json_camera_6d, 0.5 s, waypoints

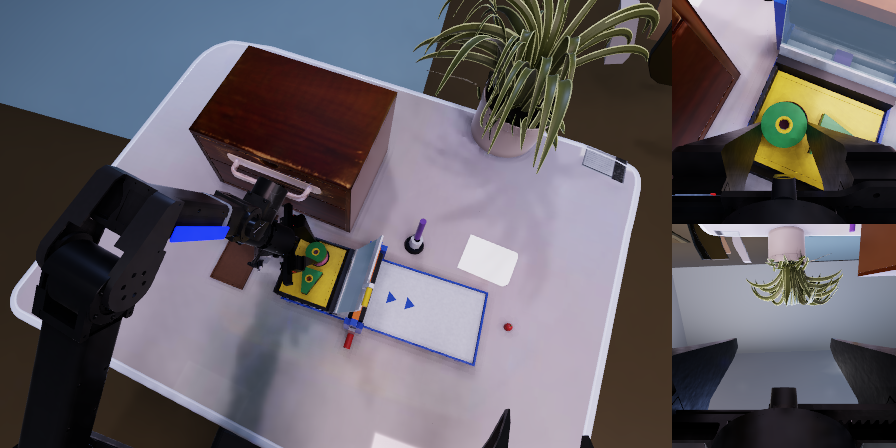R 246 246 428, 30 -80 52, -95 -29 10, 90. L -49 59 781, 59 30 75, 4 92 -40, 45. Camera 803, -2 -39 -92
{"right": {"position": [0.246, 0.246, 0.428], "rotation": [-0.070, 0.529, 0.846, -0.952, -0.288, 0.101], "gripper": 0.090}, "left": {"position": [-0.049, 0.059, 0.781], "rotation": [0.808, -0.266, -0.526, 0.045, 0.917, -0.396], "gripper": 0.045}}

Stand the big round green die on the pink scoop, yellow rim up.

{"right": {"position": [0.246, 0.246, 0.428], "rotation": [-0.071, 0.529, 0.846, -0.952, -0.288, 0.100], "gripper": 0.090}, "left": {"position": [-0.047, 0.062, 0.780], "rotation": [0.804, -0.261, -0.535, 0.038, 0.919, -0.392], "gripper": 0.035}}
